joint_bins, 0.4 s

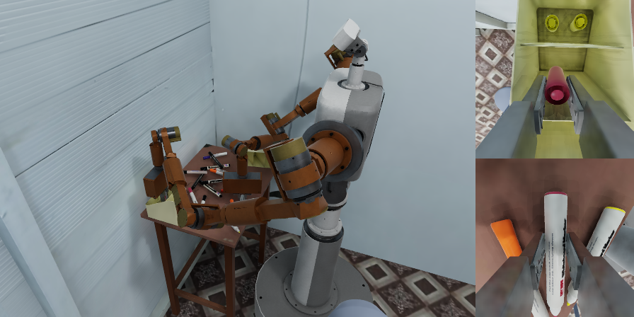R joints 146 -108 -133 -71 29 115 138, 304 -1 27, 4 -14 -99, -94 -34 1, 15. L joints 32 98 -63 -63 -30 109 -51, 563 184 104, 0 0 -100, 4 -100 0, 15. Camera -75 994 971, 31 -77 -56, -93 -37 0

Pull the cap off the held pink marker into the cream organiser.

128 131 124 128 132 123 131 0 130 124 139 132 120 116 125 0
